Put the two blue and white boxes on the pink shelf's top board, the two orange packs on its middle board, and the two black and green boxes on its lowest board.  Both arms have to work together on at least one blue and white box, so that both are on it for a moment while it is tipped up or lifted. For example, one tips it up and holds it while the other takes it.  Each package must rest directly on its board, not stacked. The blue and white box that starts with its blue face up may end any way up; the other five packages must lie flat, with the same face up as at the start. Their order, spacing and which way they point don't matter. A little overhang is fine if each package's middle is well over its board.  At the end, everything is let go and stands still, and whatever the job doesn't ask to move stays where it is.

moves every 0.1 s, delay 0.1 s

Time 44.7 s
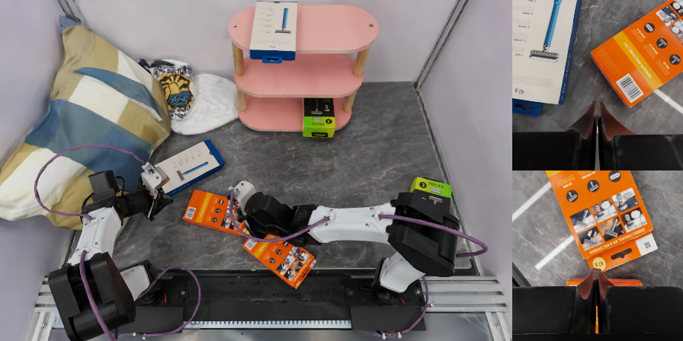C559 R486720337440568542561505579000 L434716357564552556564504423000

R498491505504500498500 L510504488498504495500
R497490504503500499500 L510504488496503495500
R496490503 L510504488496502494500
R496491502 L509504489496501495500
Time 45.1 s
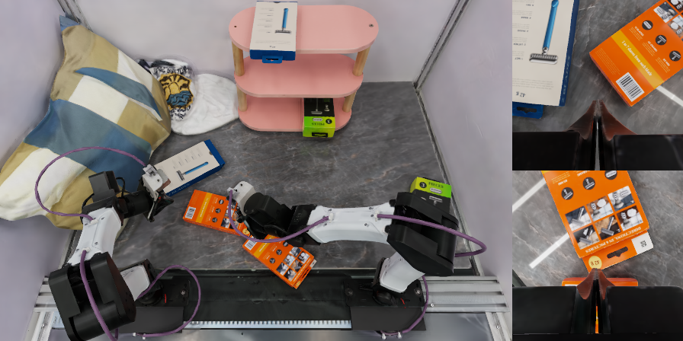C559 R487720338441568544561502579000 L435717356566551555562506421000

R498495501 L507503492497501496500
L504501496498500498500
L502499499
hold
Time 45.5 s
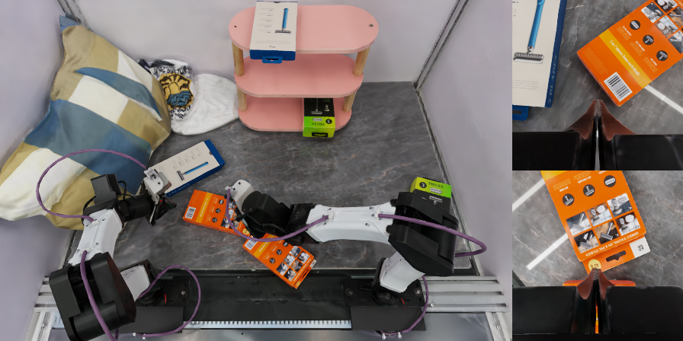C559 R486718339442568545561500579000 L437718353568551553561501421000

hold
R499498499
R499498499
R499498500
